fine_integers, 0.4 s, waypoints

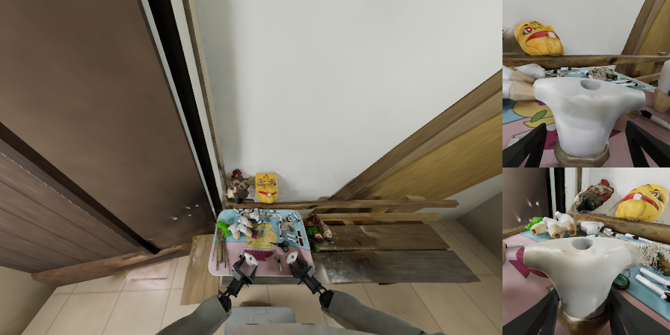R 354 -160 54, 78 63 -3, 63 -78 -1, 44. L 347 67 54, 80 -60 4, -60 -79 9, 75. Base. Camera 156 60 957, 72 0 -70, 0 -100 0
35410,-15974,5386,-18621,-6470,-17920,4365,34680,6681,5396,18046,-5105,18234,7473,0,0,0

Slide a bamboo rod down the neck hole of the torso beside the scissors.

35601,-16065,5391,-18700,-6481,-17862,3677,31190,10186,5929,19214,-4893,17852,7468,-72,4,-3
